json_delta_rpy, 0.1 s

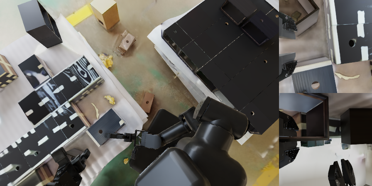R 358 102 106, 90 44 0, 0 0 100, 10. L 409 246 192, 25 -12 -96, -45 -89 -1, 30. Camera 227 -84 1056, 10 -16 -98, -86 -51 0

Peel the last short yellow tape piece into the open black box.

{"right": {"grip": 0.00}, "left": {"position": {"x": -7.1, "y": -19.0, "z": -0.5}, "rotation": {"roll": 0.2, "pitch": 0.1, "yaw": -7.1}, "grip": 0.35}}
